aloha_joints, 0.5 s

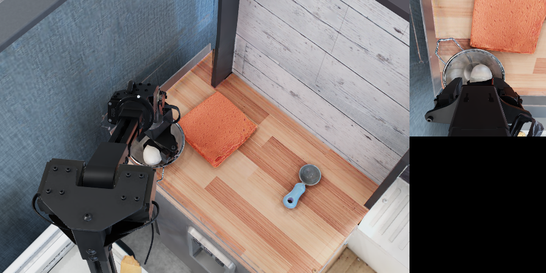R joints 38 10 30 0 47 36, 227 177 39, 1 1 -100, 3 -100 -1, 49. Camera 12 -133 853, 31 29 -91, 68 -73 0
[0.657, 0.171, 0.524, 0.006, 0.812, 0.623, 1.00]

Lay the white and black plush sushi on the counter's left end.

[0.667, 0.219, 0.526, -0.006, 0.765, 0.625, 1.00]
